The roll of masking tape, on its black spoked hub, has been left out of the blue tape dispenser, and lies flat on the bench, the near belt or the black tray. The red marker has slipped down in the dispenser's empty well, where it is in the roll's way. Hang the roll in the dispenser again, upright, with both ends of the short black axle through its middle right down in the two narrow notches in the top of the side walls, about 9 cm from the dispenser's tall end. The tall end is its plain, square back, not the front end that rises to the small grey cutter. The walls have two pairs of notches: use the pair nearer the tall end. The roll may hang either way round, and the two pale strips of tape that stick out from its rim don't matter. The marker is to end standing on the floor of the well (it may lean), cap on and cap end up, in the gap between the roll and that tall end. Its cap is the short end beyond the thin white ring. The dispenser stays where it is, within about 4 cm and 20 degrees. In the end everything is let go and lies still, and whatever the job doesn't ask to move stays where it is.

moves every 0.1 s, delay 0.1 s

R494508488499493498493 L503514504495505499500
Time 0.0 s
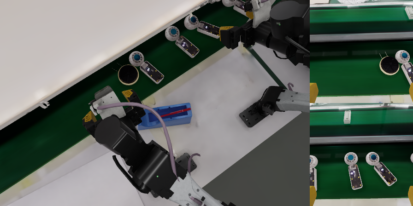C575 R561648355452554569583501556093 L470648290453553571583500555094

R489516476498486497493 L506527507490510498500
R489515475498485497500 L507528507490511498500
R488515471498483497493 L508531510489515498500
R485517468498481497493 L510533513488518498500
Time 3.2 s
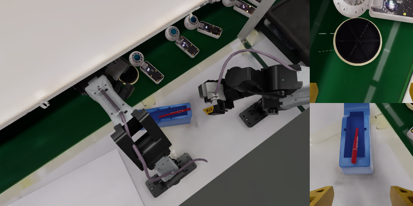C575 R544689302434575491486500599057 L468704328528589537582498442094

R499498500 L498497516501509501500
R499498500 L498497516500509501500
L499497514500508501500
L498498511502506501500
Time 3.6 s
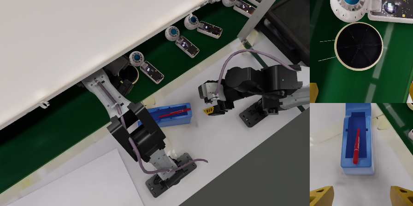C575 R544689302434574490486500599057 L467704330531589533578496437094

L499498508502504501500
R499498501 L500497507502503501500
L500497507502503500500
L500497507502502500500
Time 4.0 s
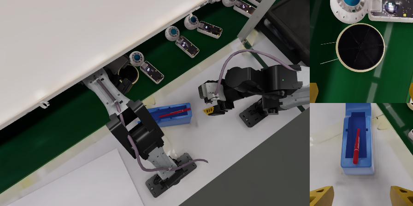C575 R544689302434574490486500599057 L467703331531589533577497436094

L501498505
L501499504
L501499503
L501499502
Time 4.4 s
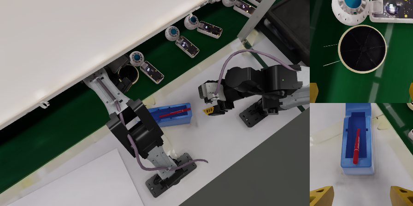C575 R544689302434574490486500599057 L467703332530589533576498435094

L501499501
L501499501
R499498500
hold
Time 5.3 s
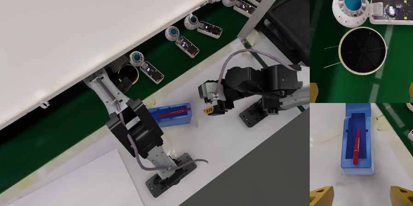C575 R543688302433574490486500599053 L467703333531589534576499435094

R484515491500500500484 L502527502504500504500
R484523489500500498481 L506536498503500503500
R490528493500502496488 L509532494501500502500
R497528497500503495494 L506521494
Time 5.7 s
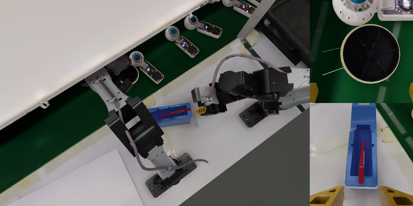C575 R535690298430571487482500598030 L467714334527588539575506434094

R500529500501503494500 L505516494
R501528500501503494500 L504514494500499501500
R502527501501503494500 L504515494
R505525502501503494500 L505512493
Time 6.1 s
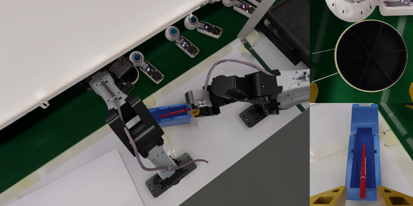C575 R532693297431571487482500598030 L467718334526588540575508434094

R507521502501503495500 L504510494
R509518502501503495500 L503511495
R509517502501503495500 L503514494
R509517502500503495500 L504516493497498499500
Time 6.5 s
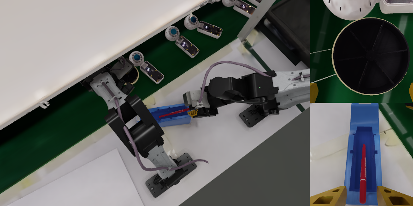C575 R531694297431571488483500599030 L467719335525588541574510434094

R509517502500502495500 L505518492497498499500
R508513502500502496500 L505515492496498498500
R505507501 L504512492496498498500
R502503501 L503509493496498498500
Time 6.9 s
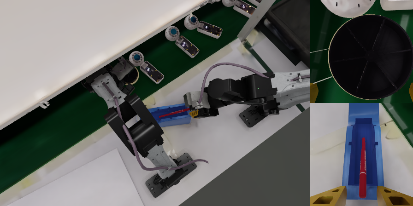C575 R534698298434574489485501599030 L468721335525588541574510434094

R502502500 L503508493497498499500
L503507493497498499500
L503507493497498499500
L502506495497498499500
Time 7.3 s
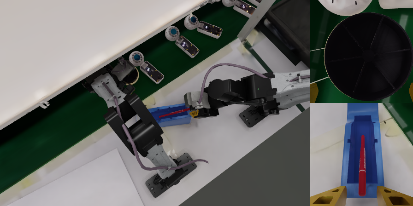C575 R534699298434574490485501599030 L468723334526588540575508434094

L501504496
L500503497
L500502498
hold
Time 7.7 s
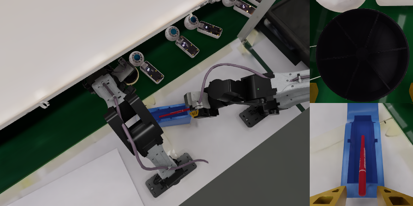C575 R534699298434574490485501599030 L469723333526588539576507435094

hold
hold
R499502500 L504500505
R498504500 L508500510
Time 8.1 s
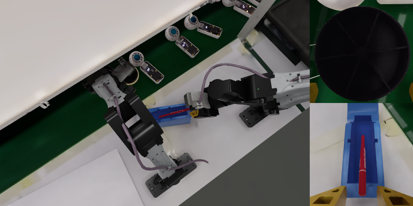C575 R534699298434574490485501599030 L469723333526589539575506435094

R497504500 L508500510
R496504500500500501492 L506500510
R496504500500500501492 L503500510
R496505500 L503499510
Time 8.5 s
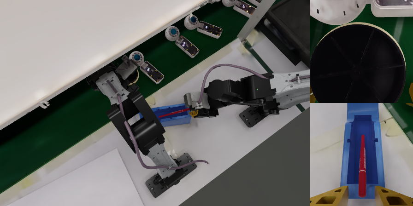C575 R534700298433574489485501599022 L472724335526589538575506434094

R496505500 L503498510
R497505500 L502497511
R497505500 L501497512
R497504500 L500496511
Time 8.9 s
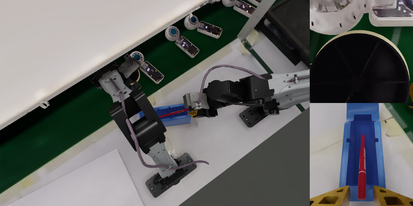C575 R533701298433574489485501599022 L475725337527589537575505434094

R497503500 L498495510
R497503500 L497494511503500502500
R497502500500500500478 L496494510503500502482
R497502500500500500478 L496494509503500502482
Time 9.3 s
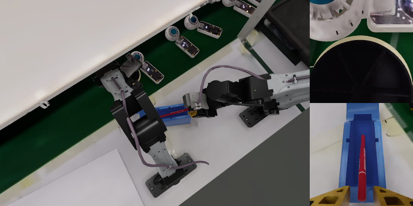C575 R533701298433574489485501599009 L475725338527589537575505434088

R498501500500500500492 L495494508502500501489
R499501500500500499492 L495494508502500501489
R499501500500500499492 L495494508503500501489
L496494507
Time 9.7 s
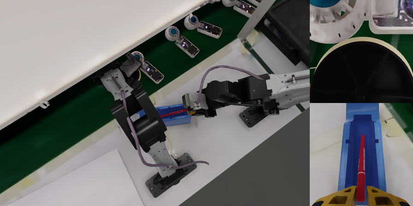C575 R533701298433574490485501599009 L475725338526589537575505435088

L496494506
L497495505
L498496504
L499498501
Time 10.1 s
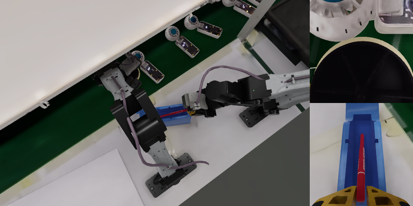C575 R532702298434574490485501599009 L474724339526589538575507435088

L499498501
hold
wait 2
R502492500501500498492 L498491497
R504486500501501496492 L497484494
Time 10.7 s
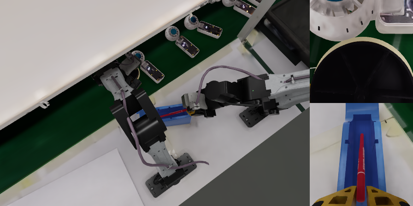C575 R533701298436576490485501599009 L474724340526589538575506435088

R509478499503502490492 L494471489
R512473498505503486492 L489458484503501500490
R507471498507505484492 L485453490511503501490
R501473499507506483492 L485452497519504501490
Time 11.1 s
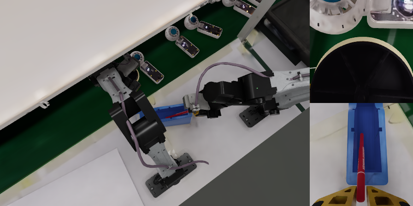C575 R538695296455589495486499599009 L471717335528588539576504436088

R495476499508507483492 L491458500524506498490
R492478499508507483492 L497464500526507497490
R489481498508507483492 L504466495526507496490
R487483498508507483492 L508466493526507496490
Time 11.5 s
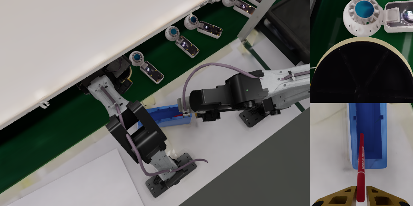C575 R537690294478597503489494599009 L467709337530576557575519436088

R486487497508506484492 L512461492527505497490
R486490497507506484492 L514458491527504498490
R489496498505505489492 L519458487526502498490
R492501499504504495492 L521462486523501498490
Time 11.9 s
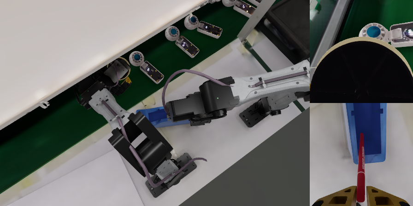C575 R534689293503599512492488599009 L468696336529554579571543444088

R495500500502502499492 L520473486516500495490
R497498500 L519482485514499494490
R498499500 L517488483514497495490
L516492482512497494490
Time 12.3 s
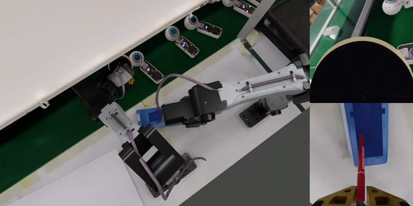C575 R534690293504599513493488599009 L471690334527537589570556456088

L513496483509498493490
L510500484506499493490
L509503483505499494490
L508503484506499495490
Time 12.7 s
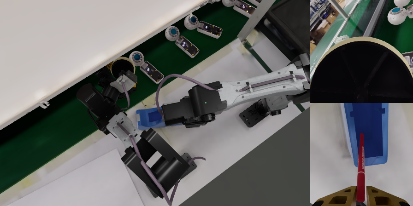C575 R534690293504599513493487599009 L473689332527526593571560463088

L508504484506499496490
L507506486504499495490
L506508488501499494490
L505509491498499493490
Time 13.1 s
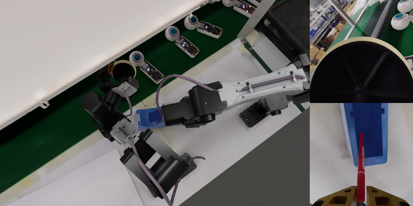C575 R534690293504599513493487599009 L474688330527518595571563468088

L504510492497499494490
L503510493497499495490
L503510493497499496490
L502507495498499497490
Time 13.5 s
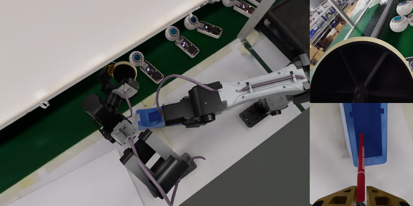C575 R534690293504599514493487599009 L474689328527519594573560467088

L501504497
L501502499
hold
hold
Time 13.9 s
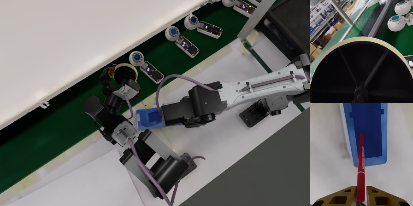C575 R533690293504599513493487599009 L475690328527519594574558467088

hold
hold
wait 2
R500500500500500500522
R500500500500500500522
